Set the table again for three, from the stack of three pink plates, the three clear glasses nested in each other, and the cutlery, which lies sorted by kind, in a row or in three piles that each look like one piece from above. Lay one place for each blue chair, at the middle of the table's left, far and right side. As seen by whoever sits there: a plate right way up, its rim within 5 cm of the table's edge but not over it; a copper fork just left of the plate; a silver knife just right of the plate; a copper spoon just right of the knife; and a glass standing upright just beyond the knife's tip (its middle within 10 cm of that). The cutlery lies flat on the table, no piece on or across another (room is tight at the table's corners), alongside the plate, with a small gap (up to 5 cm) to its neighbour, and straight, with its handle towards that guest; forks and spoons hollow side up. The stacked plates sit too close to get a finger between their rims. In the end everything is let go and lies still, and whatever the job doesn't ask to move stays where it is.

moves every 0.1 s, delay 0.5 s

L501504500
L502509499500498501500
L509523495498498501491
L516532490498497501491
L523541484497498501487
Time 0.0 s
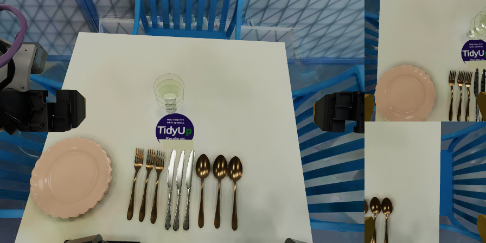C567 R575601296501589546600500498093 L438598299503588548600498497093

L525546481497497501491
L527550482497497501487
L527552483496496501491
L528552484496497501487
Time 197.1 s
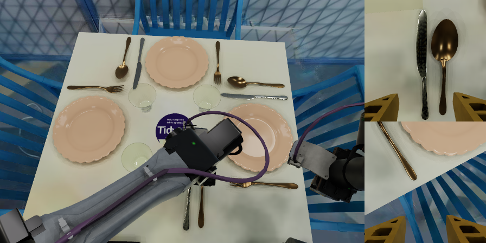C567 R578640274505599516547484586034 L504653279503599510600498490046

hold
hold
hold
hold
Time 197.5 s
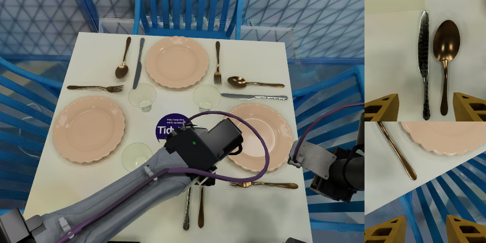C567 R578640274505599516547484586034 L504653279502599510600499490046

L502505494496500499500
L503509488492501499500
L503521478483501499492
L503531469476501499492
L500541464471501500486
L497546462469500501490
L494545468475500501491
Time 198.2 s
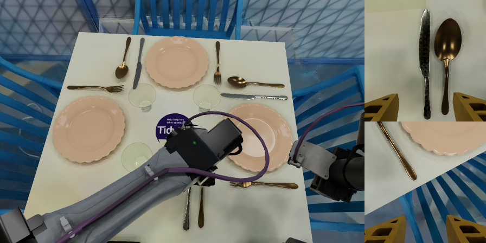C567 R578640274505599516547484586034 L503653278501600509600500490046

L494541478482499500500
L495531487489498499500
L495524492493498499500
L496515494495498499500
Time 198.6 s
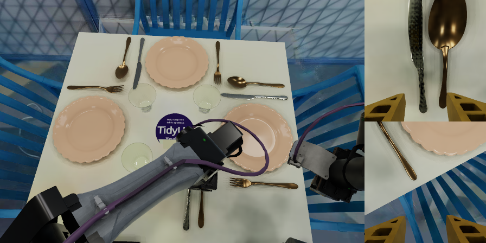C567 R578640274505599516547484586034 L505662272500600490599499489032

L496510495496497498500
L496507495496497498500
L496506495496497498500
L495506494496497499500
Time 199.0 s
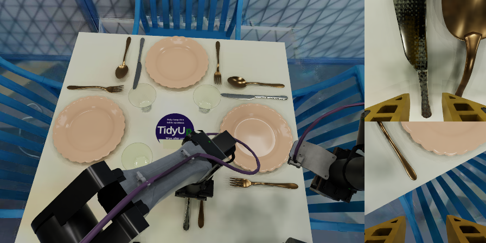C567 R578640274505599516547484586034 L503673265495596474599502488025

L495505494496498499500
L496504495497498499500
L499502498
hold
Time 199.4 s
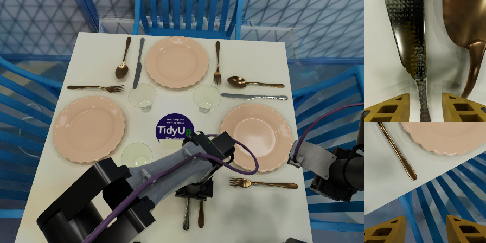C567 R578640274505599516547484586034 L503675265495596474599502488025

hold
hold
hold
L499500500500500501475
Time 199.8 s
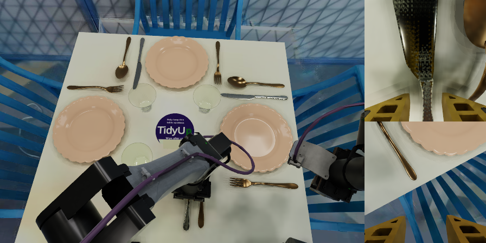C567 R578640274505599516547484586034 L502676264496596471599501490025

L499499500500500501475
L499499500500500500492
L499499500500500501492
L499499500500500501492
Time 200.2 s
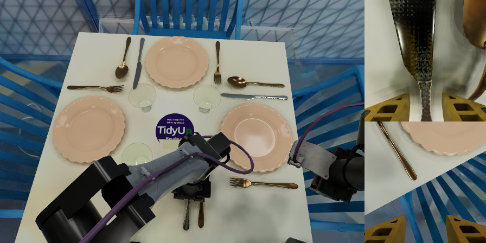C567 R578640274505599516547484586034 L502677264497595470600500490025

hold
L495491498498501502492
L492482496497501504492
L491465498497503504492
L492449502498504503492
L487437501501509499492
L477430496503514496492
L461428487505522495492
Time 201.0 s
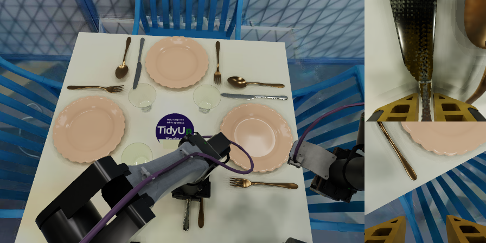C567 R578640274505599516547484586034 L502676264497595470599500490009

L451429483506528494492
L439435485508535494492
L430442486509541495492
L421455492510548498492
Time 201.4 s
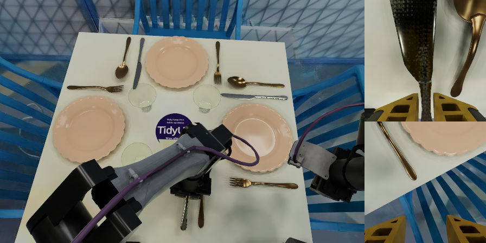C567 R578640274505599516547484586034 L501666264495595468599500486009

L416466497511553501492
L413479505511556505492
L413487511511558508492
L413497516510558512492
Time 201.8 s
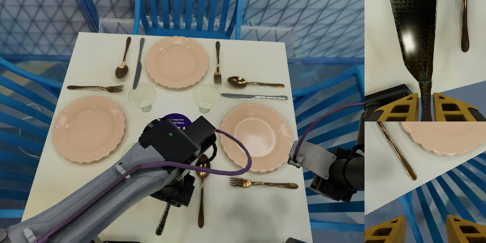C567 R578640274505599516547484586034 L489645262500597477592491462009

L413503521510558516492
L416516529508553519492
L418525540508549521492
L430535545507542520492
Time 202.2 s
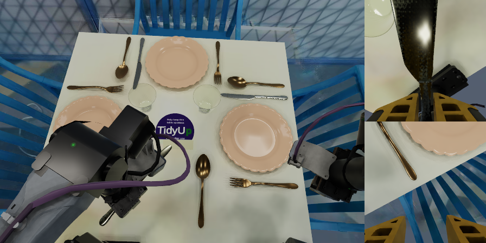C567 R578640274505599516547484586034 L465634263498600491569495427009

L443539549505535519492
L457543548504528516492
L464543546504521514492
L470540539505515512492
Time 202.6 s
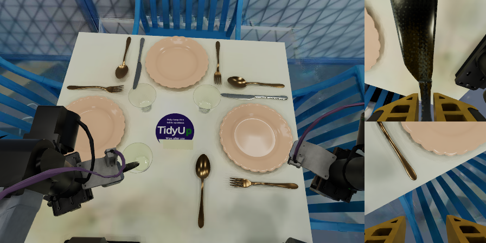C567 R578640274505599516547484586034 L440638266488599498535503406009

L474537535505511511492
L478534527506506509492
L480532520506503508492
L484526510504501506492
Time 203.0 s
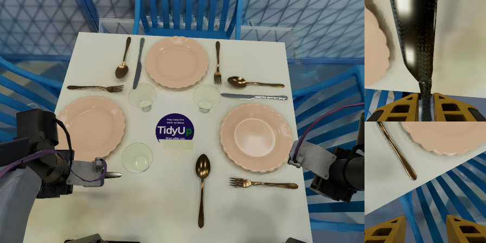C567 R578640274505599516547484586034 L425654274478598500504501400009

L487521504501500505492
L489510505502500505492
L491503506503500505492
L493500506503500504492
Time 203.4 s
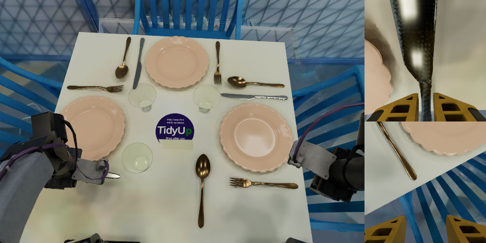C567 R578640274505599516547484586034 L420669279475597500494499400009

L494499504502500504492
L495499504502500503492
L495499503501500503492
L495499503501500503492
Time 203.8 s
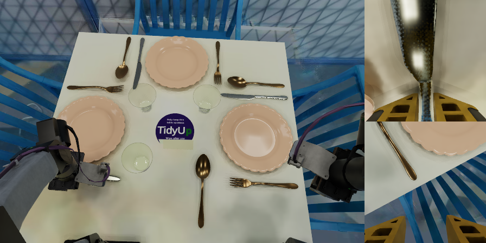C567 R578640274505599516547484586034 L418676279473596499494498400009

L495499502
L496499501
L498500500
hold
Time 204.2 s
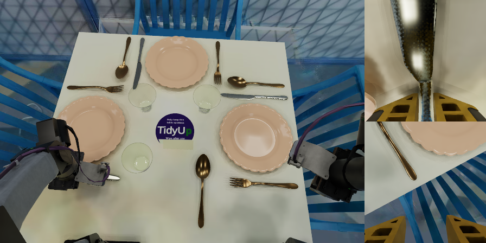C567 R578640274505599516547484586034 L418676280473596501494499400009

hold
hold
hold
L501500500500500500514
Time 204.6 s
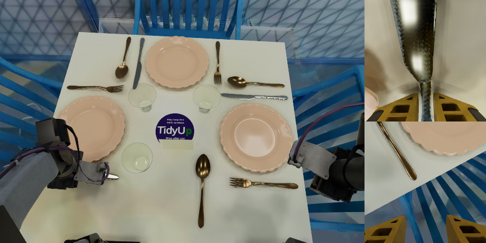C567 R578640274505599516547484586034 L416676280471596501494500400009

L501500500500500500511
L501500500500500500508
hold
hold
hold
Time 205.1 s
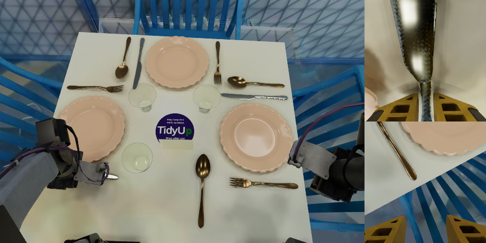C567 R578640274505599516547484586034 L416676280470595501494499400010

L504494493497499498500
L507487487494498498500
L512471484493495497511
L515455485495492497511
L526442490499483497511
L537439489500474497506
L554446485500464494506
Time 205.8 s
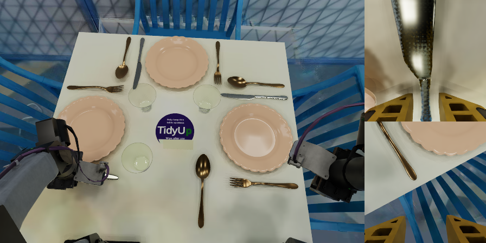C567 R578640274505599516547484586034 L416676279470595500494498400019

L565452482500457492500
L574460482502452490500
L580465484503448488500
L583472485505446487500
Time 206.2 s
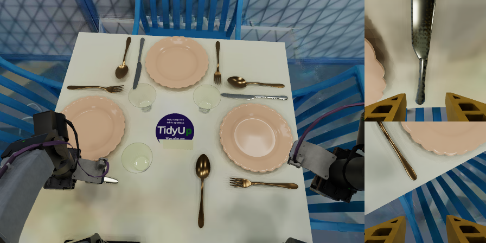C567 R578640274505599516547484586034 L421665279472596496502496400034

L584478487505445486500
L586485488505444486506
L586488491505444486506
L587493493507445487505
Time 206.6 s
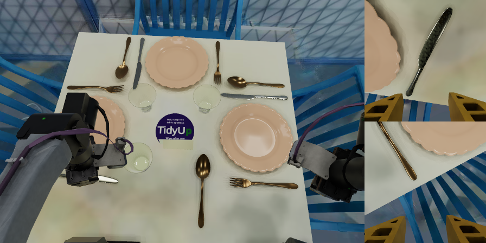C567 R578640274505599516547484586034 L440652280478597493532501405038

L588495498509445486500
L589502500511448486500
L589507501511450486500
L579511501510458489500
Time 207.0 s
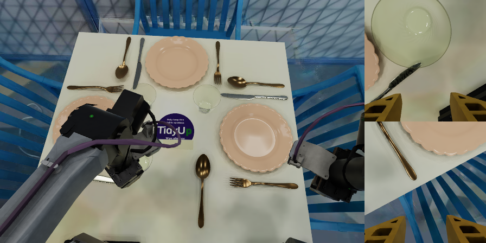C567 R578640274505599516547484586034 L465647278490599496568504427042

L569512501509465491500
L548508503507477494505
L534504503505486495505
L521497505504492496500
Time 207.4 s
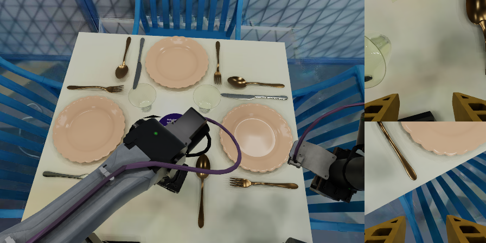C567 R578640274505599516547484586034 L490649275497600502592504462045

L515494505504495496500
L512492505504496496500
L511492504503497497500
L510492504503498497500
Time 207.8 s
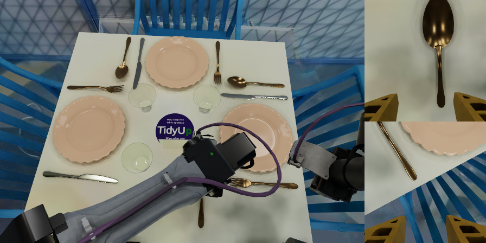C567 R578640274505599516547484586034 L508655272498600506599502487049

L510492504503499497500
L508494503502499498500
L505497502
L502499501
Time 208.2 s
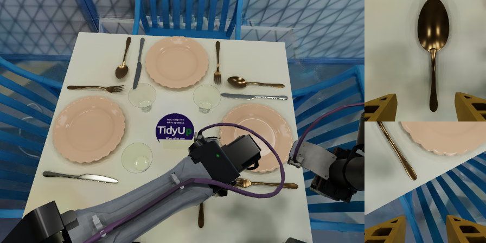C567 R578640274505599516547484586034 L510656273499600507600502492050

hold
hold
hold
hold
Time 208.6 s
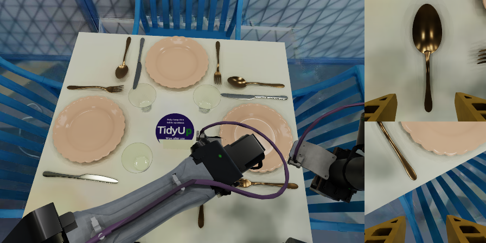C567 R578640274505599516547484586034 L512654274501600510600500494050

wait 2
L501503495494502499500
L501507490488503499500
L501516484477504500489
L499522479467504500489
L496529482460502501483
L494532483457501502489
L496530486466501501491
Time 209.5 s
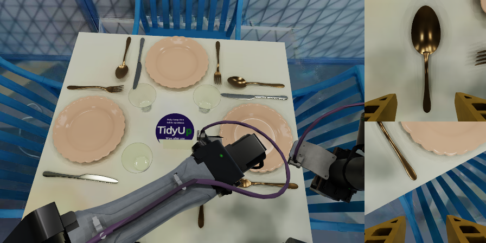C567 R578640274505599516547484586034 L512655274501600509600500494050

L496527487475501500500
L494516486484501500500
L494510488489500500500
L494504491492499499500
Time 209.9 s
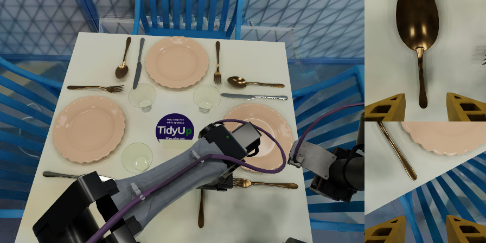C567 R578640274505599516547484586034 L514664272499599484600500494031

L495501492493499499500
L495501492493499499500
L494501492493499499500
L494501492493499499500
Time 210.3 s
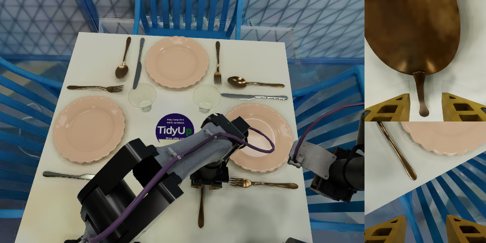C567 R578640274505599516547484586034 L513674271496594465600502493025

L494501492493499499500
L494501492493500500500
L494501492495500501500
L494501493496500501500
L495500494497500502500
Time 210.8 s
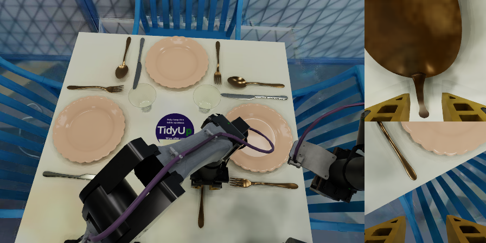C567 R578640274505599516547484586034 L513675271496593464600501493025

L496499497
L497498499
L498498499
L499499500
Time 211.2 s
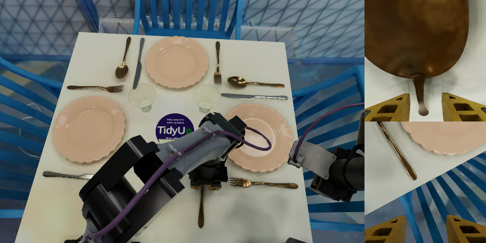C567 R578640274505599516547484586034 L513675270499592461600499494025

L499499500
hold
hold
L501500502
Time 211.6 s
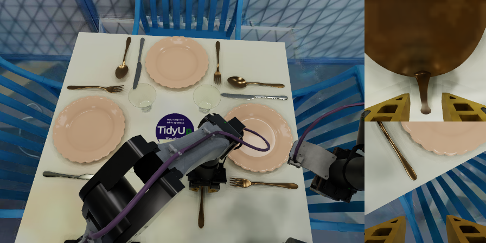C567 R578640274505599516547484586034 L512675269498591459600500494025

L501500502
L501500502
L501499502
L501499502
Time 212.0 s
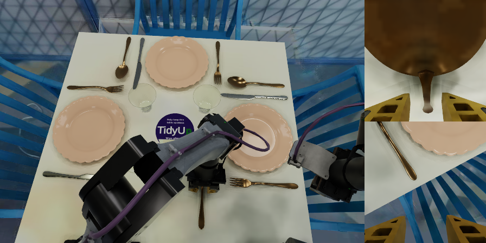C567 R578640274505599516547484586034 L512675269497591458600500494025

L502499502501500499475
L502499502501500499475
L502499502501500499493
L502499502501500499495
L502499502501500499495
L501499502501500500495
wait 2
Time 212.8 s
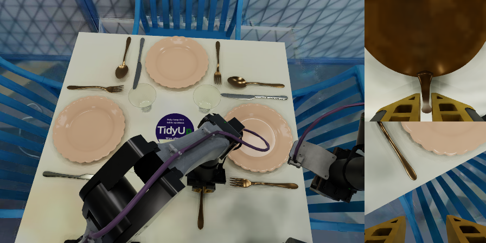C567 R578640274505599516547484586034 L512675269497591458600501494006

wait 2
L496491499499500502495
L492482499497501504495
L491466503498503503495
L490454507499505502495
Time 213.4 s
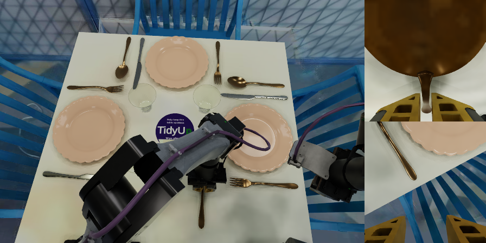C567 R578640274505599516547484586034 L512675269498591459600500494006

L477447505502512498495
L464442502505518494495
L445440495508525493495
L432443490510530493495
L419454486510535498495
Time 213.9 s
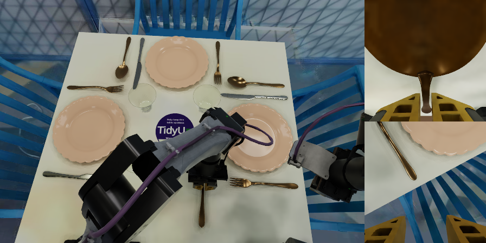C567 R578640274505599516547484586034 L512670271496590457600501494006

L413463486511539501495
L409472489511543506495
L407477492511546510495
L407484495510550515495
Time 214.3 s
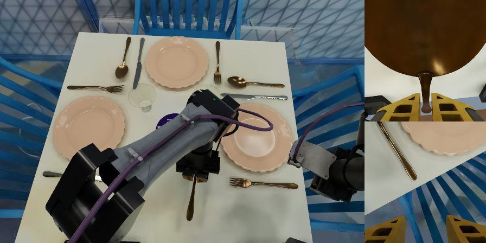C567 R578640274505599516547484586034 L504654274498593464598495480006

L407489497508553519495
L409496499504557522495
L412500502501560524495
L421514510498560522495
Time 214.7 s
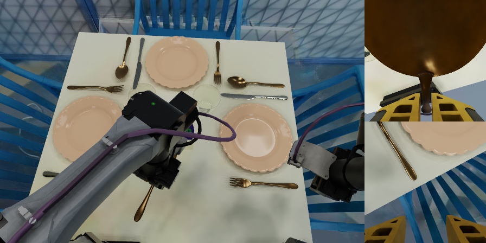C567 R578640274505599516547484586034 L479642271490597477586498450006

L430525519496559518495
L444540526495550512495
L454549531496543507495
L466551531499532504495
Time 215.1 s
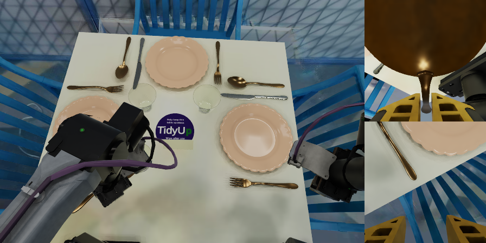C567 R578640274505599516547484586034 L451639268469595493555512417006

L475547531503523502495
L483542527505515501495
L486540521506508501495
L490533513505505501495
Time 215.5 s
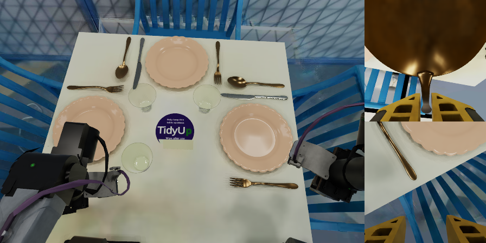C567 R578640274505599516547484586034 L429649265459591499514506401006

L493529506503502500495
L496517506504502500495
L498509507505502500495
L500504509506503501495
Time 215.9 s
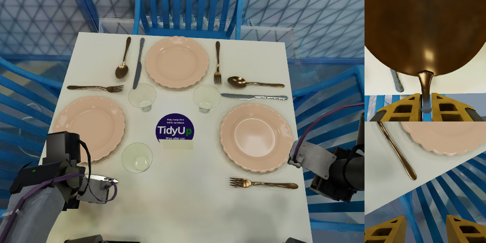C567 R578640274505599516547484586034 L421665267459591499497498400006

L500504507505502500495
L500504505504502500495
L500504505504502500495
L500502504504501500495
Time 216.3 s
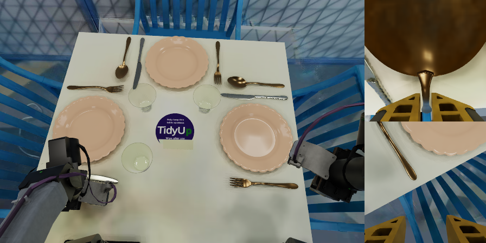C567 R578640274505599516547484586034 L419673266459591497496495400006

L500500504503501501495
L500499504
L500498503
L500498501
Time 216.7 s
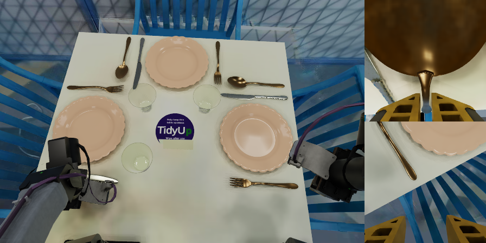C567 R578640274505599516547484586034 L419674267459591499495497400006

hold
hold
hold
hold
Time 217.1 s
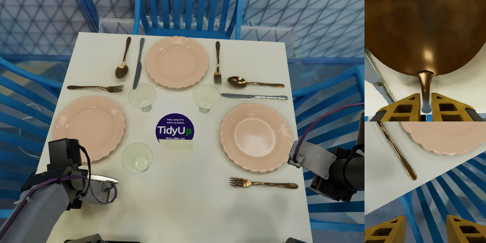C567 R578640274505599516547484586034 L419674268459591501494499400006

R505501498500503500500 L500500499500500500514
R509501496500505500500 L500500499500500500511
R519501491500512500500 L503494492496499499512
R525501488500516500500 L507488485493498498500
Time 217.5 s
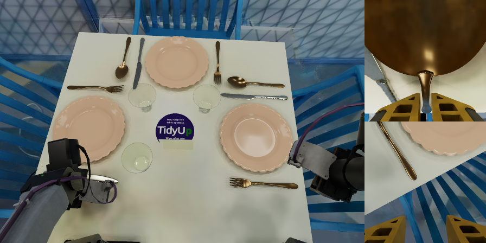C567 R578640274505599516547484586034 L419674269459591502494500400006

R523501488500515500500 L512472487493497496513
R517501491500511500500 L515457494496496494511
R509501495500505500500 L507447515502486487510
R504501498 L501446526506477479505
L487451538510467474500
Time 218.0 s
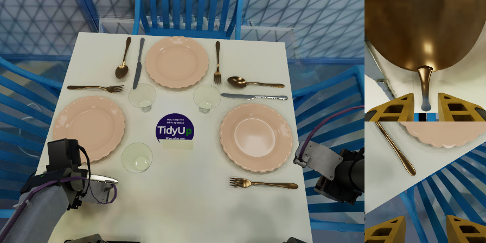C567 R582640272506599515555484582034 L419674268459591502494499400018

L480457543512462471500
L479466540513466473500
L481470537513470477500
L489480525510479484500
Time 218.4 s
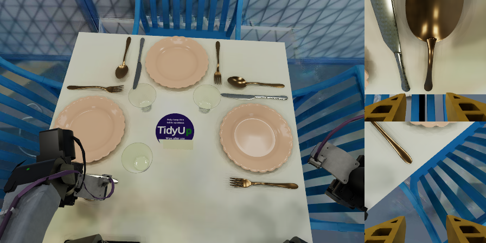C567 R588640269508599515564484575034 L421660271464593502499502400034

L492487518506486489500
L499495509503492491500
L501499505501494493500
L503500503500496494500
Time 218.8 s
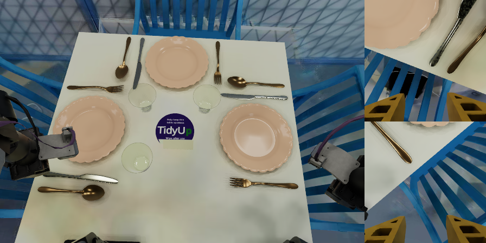C567 R588640269508599515564484575034 L409644286480598509535515408035

L502500503500496494500
L502500503500497495500
L502500504500497495500
L501500503500498496500
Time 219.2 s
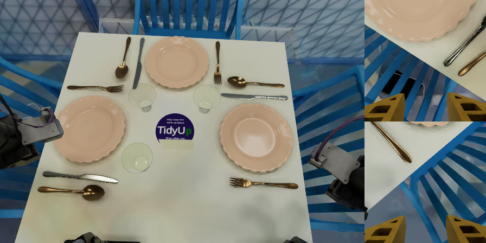C567 R588640269508599514564484575034 L405640291485598514547520414035

L501500501500498497500
hold
hold
hold
